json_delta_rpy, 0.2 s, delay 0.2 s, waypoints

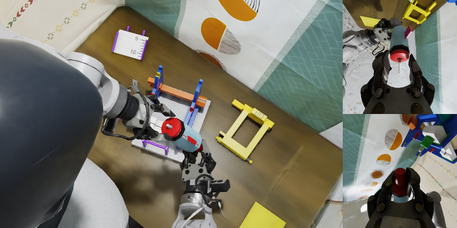R 350 -136 203, 87 47 -15, -48 72 -51, 26. L 308 -61 341, 27 -65 -71, 94 32 6, 47. Camera 113 -203 1105, 28 19 -94, 55 -83 0

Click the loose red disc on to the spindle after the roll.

{"right": {"position": {"x": 0.1, "y": 0.0, "z": -0.2}, "rotation": {"roll": 0.1, "pitch": 0.1, "yaw": 0.0}, "grip": 0.00}, "left": {"position": {"x": 1.1, "y": -1.7, "z": -6.0}, "rotation": {"roll": 0.6, "pitch": -0.4, "yaw": 0.0}, "grip": 0.03}}
